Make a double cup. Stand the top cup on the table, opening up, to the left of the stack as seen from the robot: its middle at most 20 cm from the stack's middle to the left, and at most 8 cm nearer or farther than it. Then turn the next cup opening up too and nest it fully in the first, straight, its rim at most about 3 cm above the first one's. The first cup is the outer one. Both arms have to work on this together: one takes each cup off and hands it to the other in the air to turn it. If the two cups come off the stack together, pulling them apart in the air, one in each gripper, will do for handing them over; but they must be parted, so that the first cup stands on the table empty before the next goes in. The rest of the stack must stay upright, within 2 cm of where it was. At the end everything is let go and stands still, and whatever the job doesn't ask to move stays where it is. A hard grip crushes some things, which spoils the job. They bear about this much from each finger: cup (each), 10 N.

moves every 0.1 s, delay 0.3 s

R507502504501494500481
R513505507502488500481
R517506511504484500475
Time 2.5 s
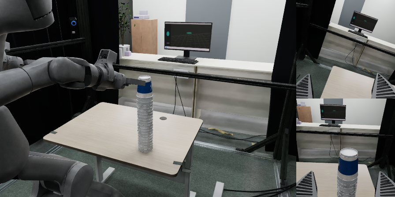C521 R484575483538537585592497460119e398535344 L364572538539534585591469471119e310533382

R519505513505482501484
R513500510503489500493
R512500509503490499500
R512503508503488500500
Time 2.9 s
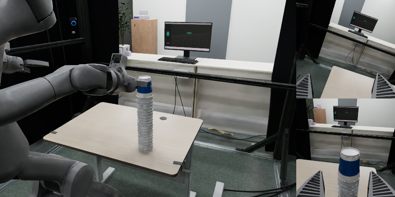C521 R489577485522534591597499477085e408545346 L364572538539534585591469471119e310533382

R514502508503489500500
R508499506502493499500
R507499505502495499500
R507499505502494500500
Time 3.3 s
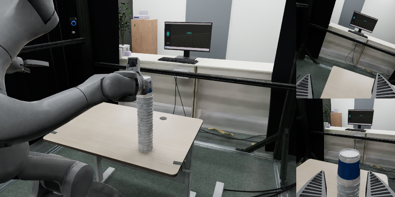C521 R494579488506531595600500493081e423554349 L364572538539534585591469471119e310533382

R508499505502494500500
R507499504501495500500
R507499503501496500500
R506499503501496499500
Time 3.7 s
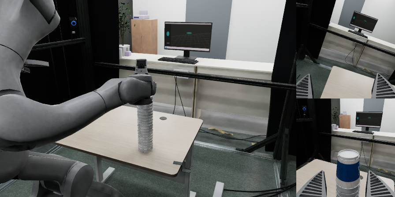C521 R496580490498529596600500502081e432557352 L364572538539534585591469471119e310533382

R506499504502496499500
R505498503502496500500
R503498502
R502497501
